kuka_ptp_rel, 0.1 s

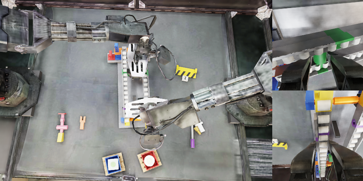R joints 17 18 6 -23 73 -70, -40 -53 100, 37 4 -93, -9 100 0, 21. L joints 13 34 -18 -6 84 9, 76 7 87, -15 12 -98, -99 -8 14, 26. Camera -209 -11 784, 29 0 -96, 3 -100 1

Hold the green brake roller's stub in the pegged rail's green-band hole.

R: PTP_REL {A1 -0.82, A2 -0.14, A3 0.22, A4 -0.11, A5 -0.39, A6 -0.71}
R: GRIP(0.0)
L: GRIP(0.0)
